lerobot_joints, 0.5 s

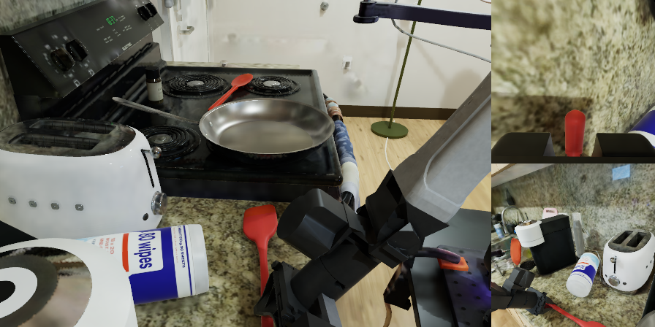R joints 9 89 28 7 -5 -93, 334 23 15, 57 18 -80, 78 17 60, 9. Camera 272 415 491, 19 -84 -50, -98 -22 0
{"j1.pos": 8.9, "j2.pos": 88.5, "j3.pos": 27.8, "j4.pos": 7.1, "j5.pos": -5.0, "j6.pos": -93.0, "grip.pos": 12}

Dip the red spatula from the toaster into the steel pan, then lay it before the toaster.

{"j1.pos": 9.4, "j2.pos": 90.9, "j3.pos": 26.8, "j4.pos": 9.5, "j5.pos": -4.5, "j6.pos": -93.0, "grip.pos": 0}
